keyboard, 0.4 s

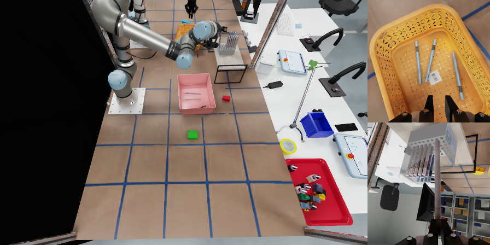R 225 574 998, 46 41 78, -88 17 43, 7. L 57 777 1526, -8 93 -37, -85 13 51, 17. Camera 979, -1 87 49, 100 1 0

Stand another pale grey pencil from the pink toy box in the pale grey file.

R> d40 r8 w46 i1 j1 x7 L> a11 f60 w16 i1 q1 j1
